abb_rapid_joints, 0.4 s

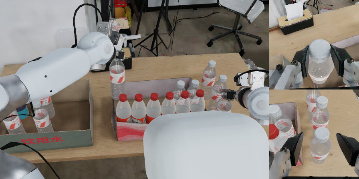R joints 80 14 -106 123 130 -20 57, 557 -337 258, 79 -11 -60, -13 -99 0, 52. L joints -72 -58 95 -87 -143 28 -30, 706 85 353, 74 -22 -63, -29 -96 0, 32. Camera -178 116 986, 73 -8 -67, -11 -99 0
T_ROB_R: MoveAbsJ [80.5,14.2,-106.1,122.7,130.4,-20.3,56.5], vmax, fine, tool0;
T_ROB_R: g_MoveTo 51.9;
T_ROB_L: MoveAbsJ [-71.7,-58.4,95.2,-86.9,-143.3,28.0,-29.6], vmax, fine, tool0;
T_ROB_L: g_MoveTo 31.7;

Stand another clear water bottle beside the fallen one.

T_ROB_R: MoveAbsJ [81.3,11.0,-106.7,123.8,129.4,-23.2,56.4], vmax, fine, tool0;
T_ROB_R: g_MoveTo 52.6;
T_ROB_L: MoveAbsJ [-69.3,-63.1,93.4,-87.2,-143.0,24.7,-28.9], vmax, fine, tool0;
T_ROB_L: g_MoveTo 0.0;
